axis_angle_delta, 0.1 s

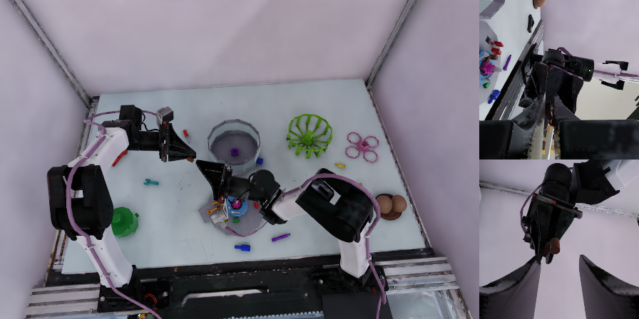R 301 96 200, 23 97 12, -33 -4 94, 36. L 353 124 196, 2 -98 -21, 3 -21 98, 5. Camera -91 5 923, 49 -2 -87, -7 -100 -1

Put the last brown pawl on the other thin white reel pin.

right position: 0.5 0.9 -0.3; rotation: -0.38 0.70 -0.60 2.3; gripper: 3.6
left gripper: 0.0
